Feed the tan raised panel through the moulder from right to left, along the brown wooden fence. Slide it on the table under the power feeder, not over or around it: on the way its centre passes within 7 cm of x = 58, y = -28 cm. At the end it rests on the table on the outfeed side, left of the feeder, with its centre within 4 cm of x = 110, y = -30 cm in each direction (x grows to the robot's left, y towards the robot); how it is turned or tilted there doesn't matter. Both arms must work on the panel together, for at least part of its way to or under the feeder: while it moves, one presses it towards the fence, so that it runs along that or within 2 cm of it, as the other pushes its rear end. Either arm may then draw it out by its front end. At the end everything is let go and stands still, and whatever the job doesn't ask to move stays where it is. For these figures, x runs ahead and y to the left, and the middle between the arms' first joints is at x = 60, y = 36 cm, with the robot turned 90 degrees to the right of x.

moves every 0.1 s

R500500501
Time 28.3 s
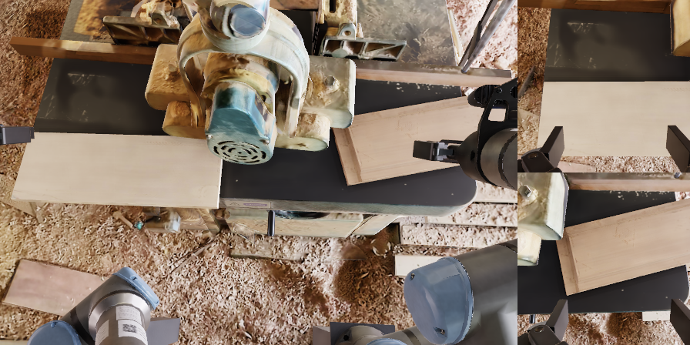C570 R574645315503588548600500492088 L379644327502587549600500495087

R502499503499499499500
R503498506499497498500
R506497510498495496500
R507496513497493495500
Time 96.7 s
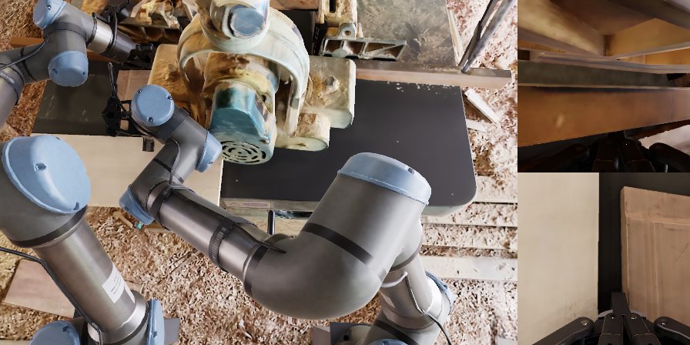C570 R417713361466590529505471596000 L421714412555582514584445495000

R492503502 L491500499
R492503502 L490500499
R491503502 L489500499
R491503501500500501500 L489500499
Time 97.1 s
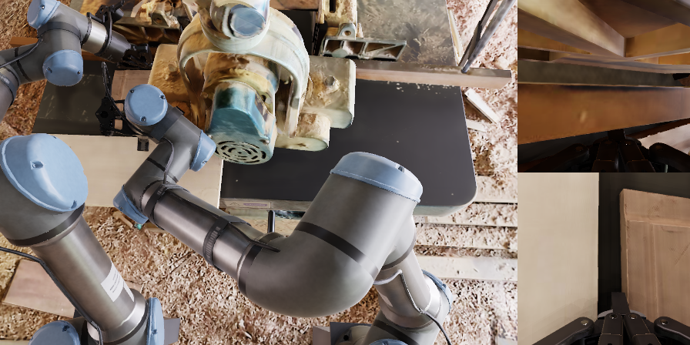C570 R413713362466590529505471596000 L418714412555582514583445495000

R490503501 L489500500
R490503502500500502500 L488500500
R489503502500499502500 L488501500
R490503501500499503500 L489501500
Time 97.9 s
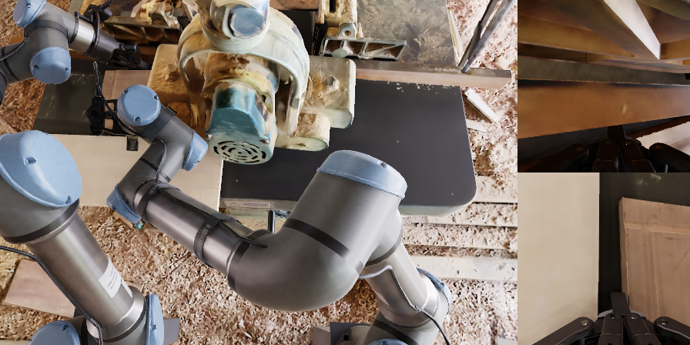C570 R405713362460588528505472596000 L410714413555582514584445495000

R489503502500499503500 L489501500
R490502502500500503500 L489501500
R489502502 L488502500
R500500500500500500500 L500500500
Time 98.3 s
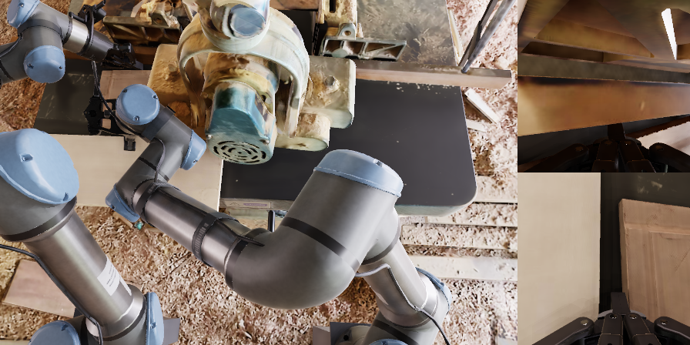C570 R402713362458587527505472596000 L406714413555582514584445495000

R500500500 L500500500
R514501497 L502501499
R510500499 L497500499
R505499500
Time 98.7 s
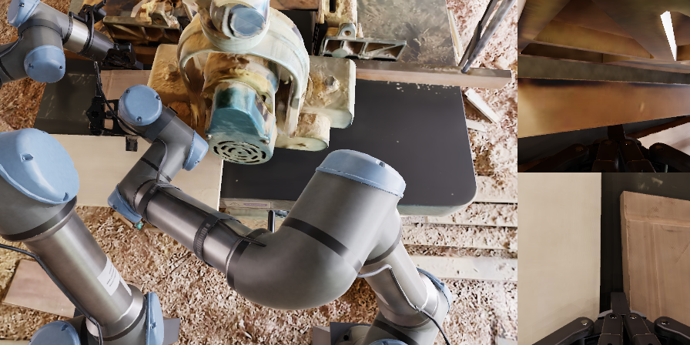C570 R405714362459587527505472596000 L407714413555582514584445495000

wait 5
R499501500 L500500500
R498501499 L500500501
R497501499
R496501499 L500500502
R496502499 L500500502
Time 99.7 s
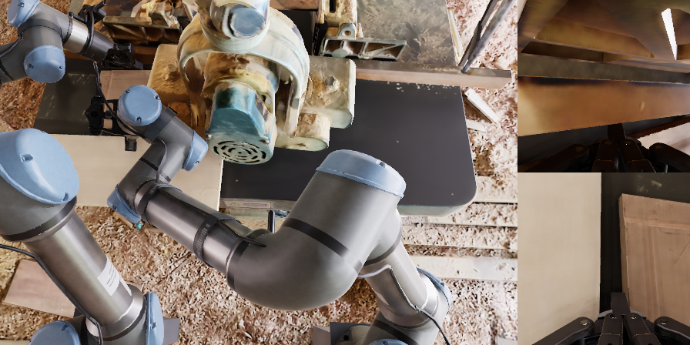C570 R404713362459587527505472596000 L407714413555582514584445495000

R496503499 L501500503
R497504498 L501501502
R497503499 L501501502
R497503499 L501501502
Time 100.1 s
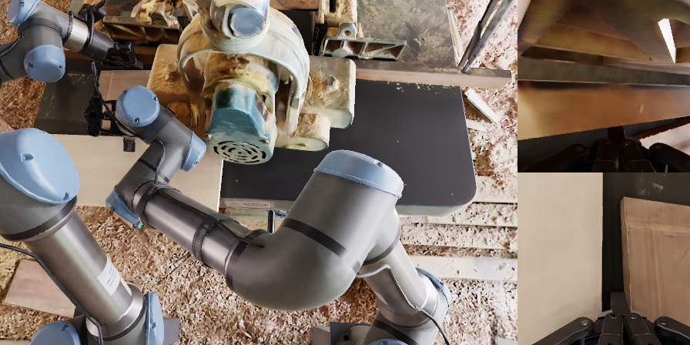C570 R403713361458587527505472596000 L407714413555582514584445495000

R496503499500501500500 L501501502
R497503499
R498502499
R500503499
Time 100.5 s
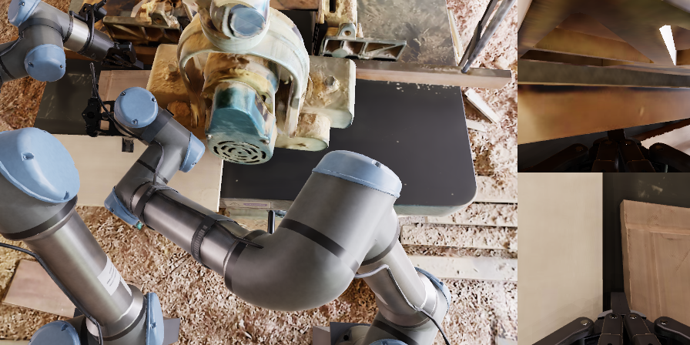C570 R403713361459587528506472596000 L407714414555582514584445495000

R500503499
R500503499
R499502500
R499502500
R499502500
R499502500
R499502500
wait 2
R501501500
R501501501 L500499499
R501501502
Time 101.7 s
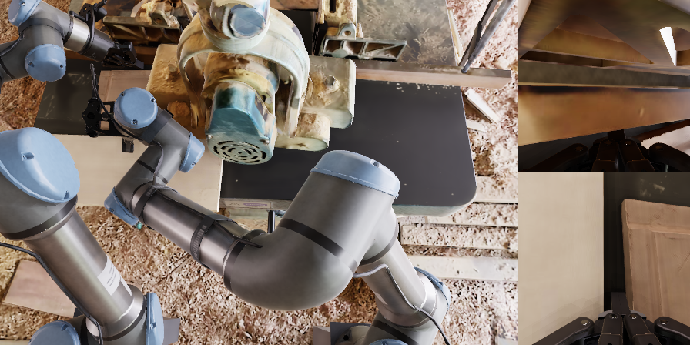C570 R402714361459587528506472596000 L407714414555582514584445495000

R501501503 L500499498
R501500503 L500499497
R501500503 L500499497
R501500502 L500499498
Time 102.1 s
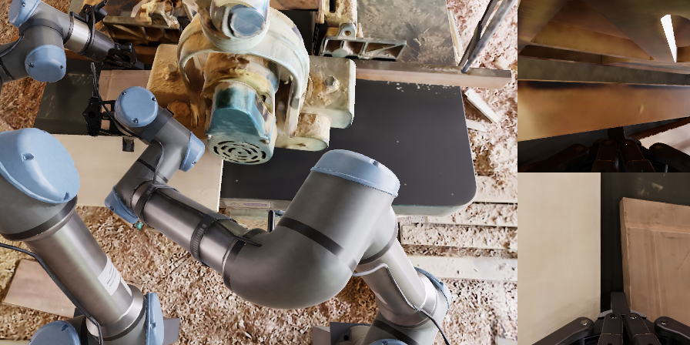C570 R403714362459587528506472596000 L407714413555582514584445495000

hold
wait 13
R499500501 L498500500
R497500501500500501500 L497500500
R494500501 L494500500
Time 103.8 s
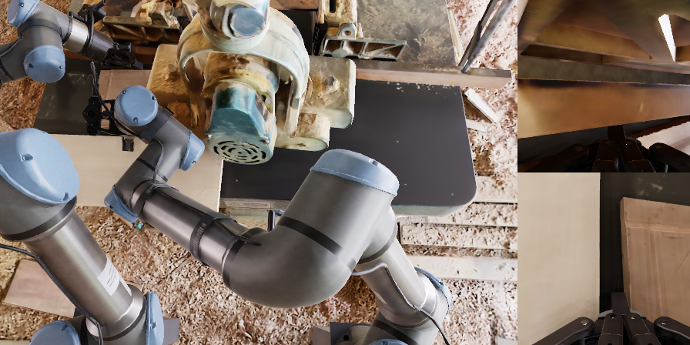C570 R402714362458587527505472596000 L407714413555582514583445495000

R493499501500500502500 L493500500
R491499502500499502500 L491501500
R490499502500499503500 L490501500
R489499502500499503500 L489501501
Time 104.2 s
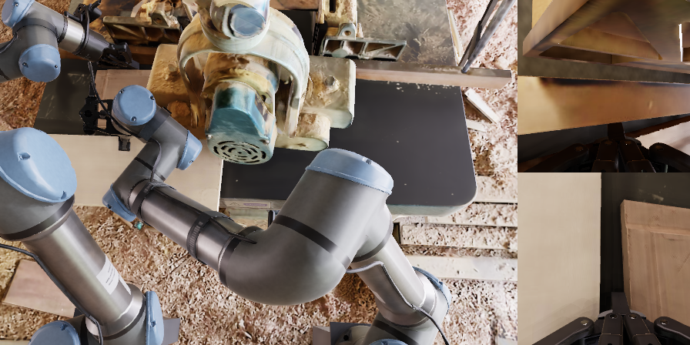C570 R399714362456586527505473596000 L404713413555582514583445495000

R489499502500500503500 L490502501
R489499502500500503500 L490502501499500499500
R489499501500499503500 L490503500
R489499501500499503500 L489503500
